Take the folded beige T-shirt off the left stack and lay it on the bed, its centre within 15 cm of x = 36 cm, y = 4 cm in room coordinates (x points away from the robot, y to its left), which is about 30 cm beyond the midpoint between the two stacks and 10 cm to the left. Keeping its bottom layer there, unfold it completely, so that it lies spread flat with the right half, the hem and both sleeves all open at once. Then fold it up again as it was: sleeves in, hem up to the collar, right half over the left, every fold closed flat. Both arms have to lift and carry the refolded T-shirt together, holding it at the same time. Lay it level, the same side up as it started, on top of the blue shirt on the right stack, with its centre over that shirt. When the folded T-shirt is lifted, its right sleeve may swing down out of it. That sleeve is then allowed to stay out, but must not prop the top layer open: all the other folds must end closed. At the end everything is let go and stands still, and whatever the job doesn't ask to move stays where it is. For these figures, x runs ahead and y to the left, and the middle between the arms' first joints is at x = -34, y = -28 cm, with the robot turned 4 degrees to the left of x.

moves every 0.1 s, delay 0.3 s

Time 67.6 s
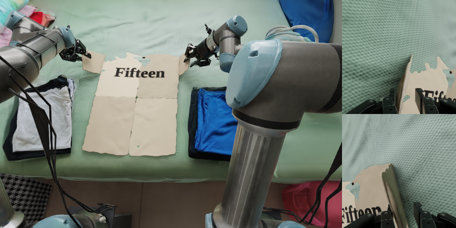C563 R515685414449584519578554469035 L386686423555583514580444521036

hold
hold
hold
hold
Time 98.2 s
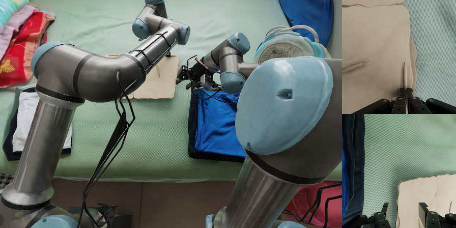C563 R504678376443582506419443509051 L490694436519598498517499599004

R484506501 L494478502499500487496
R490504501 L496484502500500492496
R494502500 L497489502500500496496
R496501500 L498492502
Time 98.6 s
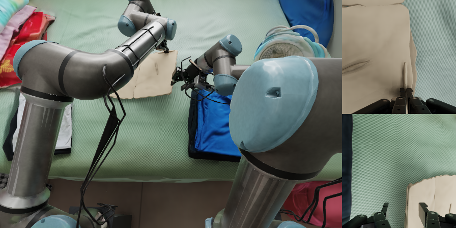C563 R498680376443582506419443509051 L488687436537593496516498599004

R498500500 L499493502
L499494502
L499494502
L500495501
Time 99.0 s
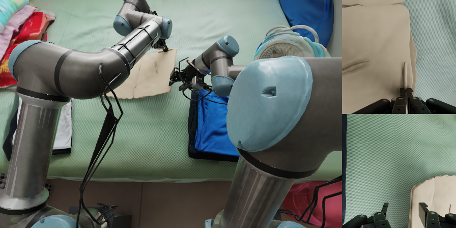C563 R496681376443582506419443509051 L487685436542591495516498599004

L500497501
hold
hold
hold
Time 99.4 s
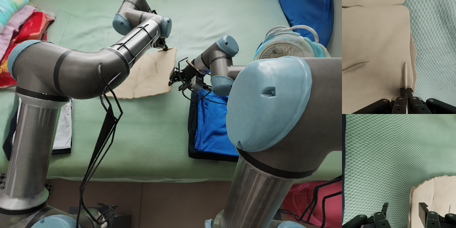C563 R496680376443582506419443508051 L487684437542591495516497599004

hold
R495501501
R489501501
R480505503
R473508503
R469510504
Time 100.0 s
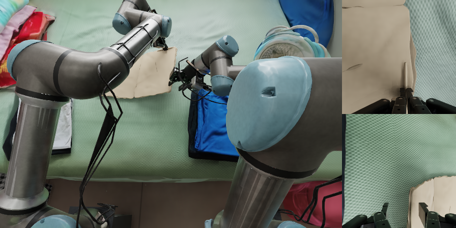C563 R496680376443582506419443508051 L487684437542591496516497599004

R467512504
R472507503
R479502502
R486499501 L500501499500500500514
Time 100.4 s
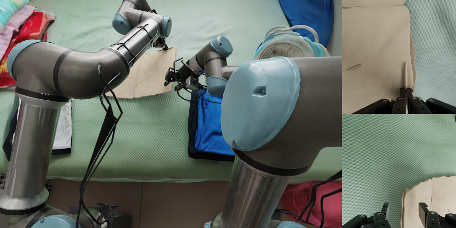C563 R489682377443582506419443508051 L487684437542591496516497599004

R492498501 L500500499500500500514
R495499500 L492487499501502499520
R497499500 L484474499502504499520
R496495500 L470462497507511497506
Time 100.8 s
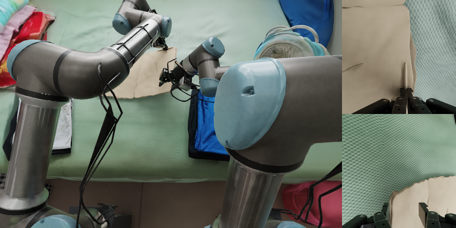C563 R485683378443582506419443508051 L487684437542591496516497599004

R494489501 L458454496512518495500
R486475502500500498500 L449457492519528492494
R479462503500500496500 L443463489524536490493
R468451504499500495500 L439468486528542489492
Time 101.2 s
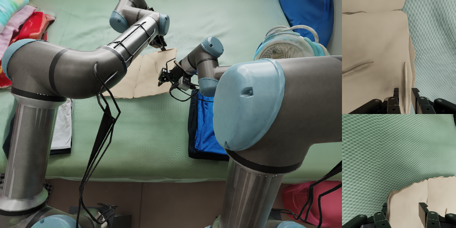C563 R484683378443582506419443509051 L484680436543590496520495598024

R459444504499500494500 L437472485530545488492
R450444505499500493500 L436474483531547488491
R444445505499500493500 L436475483531548487492
R437451506500500492500 L435475483532548487491
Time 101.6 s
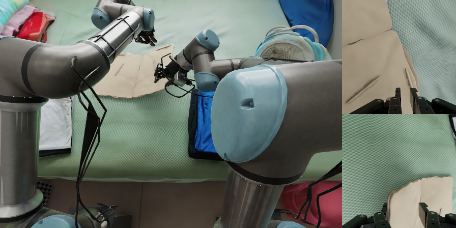C563 R480675378445583506417445509051 L471671434549587499544477587018

R433456507500501492500 L435475482532548487492
R428465507500501492500 L436477481531546488493
R425473507499501492500 L437479481529544488493
R422482507499500492505 L440486479525538490495
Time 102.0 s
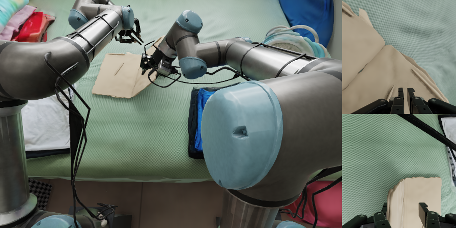C563 R467663380450587505414450509051 L456666429557582499569452554009

R420488508499500493505 L442492477522533491495
R420497508499500493508 L449498477516524493500
R419503508499500494508 L455503477512516495500
R430508507499500495506 L468504482507509497500
